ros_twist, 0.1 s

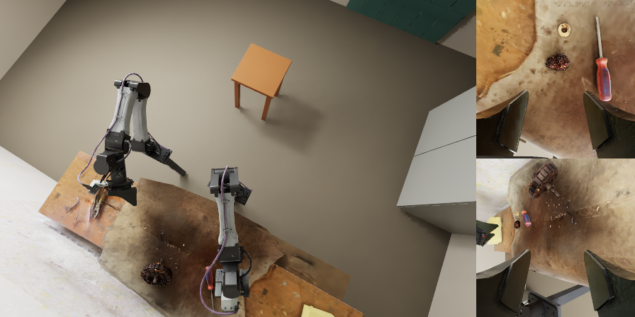R 243 -94 280, 80 42 -42, -4 -67 -74, 69. L 343 428 227, 61 33 -72, 47 -88 -1, 72. Camera 99 328 1278, -21 -11 -97, -45 89 0

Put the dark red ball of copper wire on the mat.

finished: true
